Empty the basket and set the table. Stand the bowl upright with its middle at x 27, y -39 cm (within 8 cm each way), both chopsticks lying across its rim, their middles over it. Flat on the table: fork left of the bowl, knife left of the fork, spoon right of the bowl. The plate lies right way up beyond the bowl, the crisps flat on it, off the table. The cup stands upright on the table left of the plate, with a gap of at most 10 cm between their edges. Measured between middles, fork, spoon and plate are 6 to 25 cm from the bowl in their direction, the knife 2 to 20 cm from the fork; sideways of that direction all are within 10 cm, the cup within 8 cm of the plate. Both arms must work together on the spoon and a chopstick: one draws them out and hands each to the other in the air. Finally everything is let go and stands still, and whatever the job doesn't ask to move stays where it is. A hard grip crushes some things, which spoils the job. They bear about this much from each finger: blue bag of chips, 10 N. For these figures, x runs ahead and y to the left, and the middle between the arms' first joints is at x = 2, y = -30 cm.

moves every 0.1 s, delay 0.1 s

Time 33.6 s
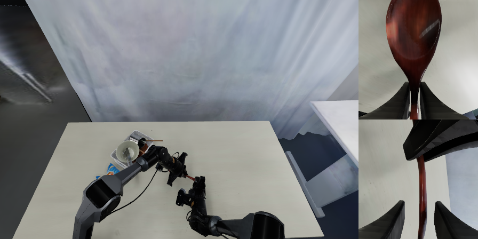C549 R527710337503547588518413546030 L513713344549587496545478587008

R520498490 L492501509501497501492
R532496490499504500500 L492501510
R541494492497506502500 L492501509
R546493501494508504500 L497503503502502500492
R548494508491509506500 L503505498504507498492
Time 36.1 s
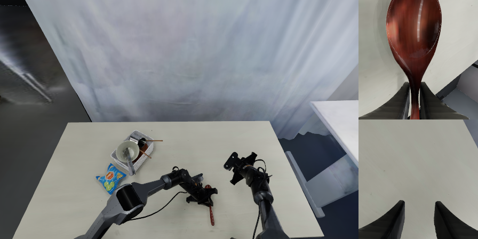C549 R576698352504576565558446561030 L546730316566570473573432505008

R499503498498501503500 L498517507501499501514
R499503499499501503500 L497512505500499502512
R499503499 L497509505500499502508
R499503499 L497507506
R499503498 L497507506
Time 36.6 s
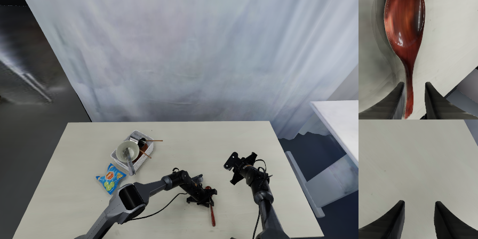C549 R576698352504577564558446561030 L546733316567570474573432504019

R499503498 L497507506
R499503498 L494499507
R499503499 L492490508
R499503499 L487478509501498502500
R499503498 L481466511501498503500
R499503498 L483474510500498502500
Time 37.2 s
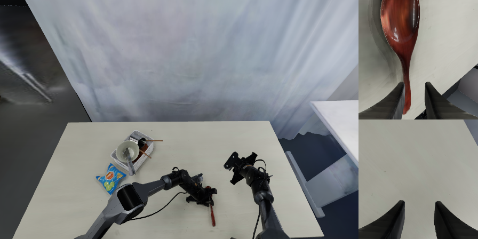C549 R576698352503576564559446561030 L545729316566570475573432504019

R499503498 L474482514502496506500
R499503498 L465489518503494509500
R499503498 L462491519503493511500
R499503498 L460491522505492511500
R499503498 L457492523505492512500
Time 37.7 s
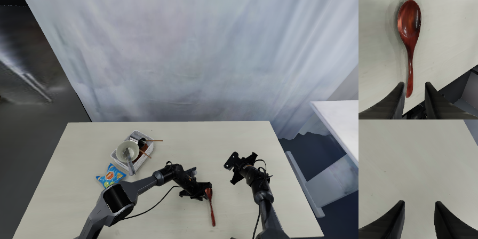C549 R576698352503576564559447560030 L535720321562576480578438505019

R499503499 L454493524506491513500
R499502499 L466496519504493510500
R499502499 L465496519504493510500
L461496519504492511500
L454494522505491512500
